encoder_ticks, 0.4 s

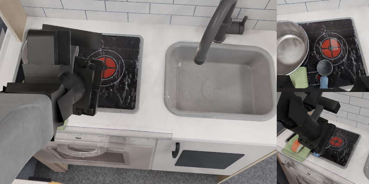R joints 3 86 38 -8 5 8, 312 4 96, 56 -7 -82, -12 -99 0, 42. Camera 84 -128 675, 40 3 -91, 7 -100 0
2078,3032,2482,1962,2110,2137,42

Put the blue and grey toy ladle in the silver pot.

2080,3062,2487,1984,2121,2145,44
